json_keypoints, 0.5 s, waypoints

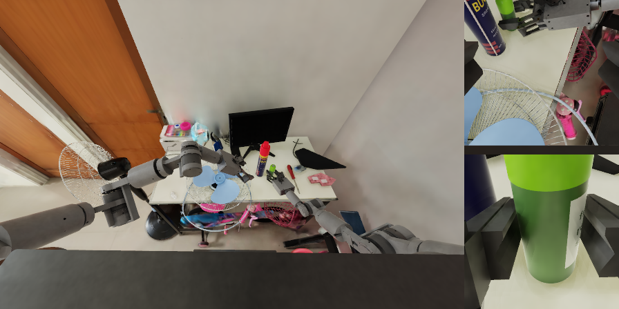R 707 -243 40, 90 26 -35, 28 -96 0, 35. L 540 -63 290, 25 -62 -75, -93 -37 0, 74. Base. Camera 106 2 929, 64 2 -76, 1 -100 -1
{"right": {"points": [598.8, -274.2, 82.0, 699.0, -216.3, 39.9, 714.3, -269.5, 39.6]}, "left": {"points": [510.3, 11.0, 379.8, 496.7, -80.4, 290.0, 583.8, -45.4, 290.2]}, "base": [0.0, 0.0, 0.000]}

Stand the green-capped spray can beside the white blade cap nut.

{"right": {"points": [600.6, -273.4, 82.0, 705.7, -232.5, 39.8, 711.2, -251.7, 39.7]}, "left": {"points": [510.4, 11.0, 379.8, 496.7, -80.5, 290.0, 584.0, -45.3, 290.3]}}
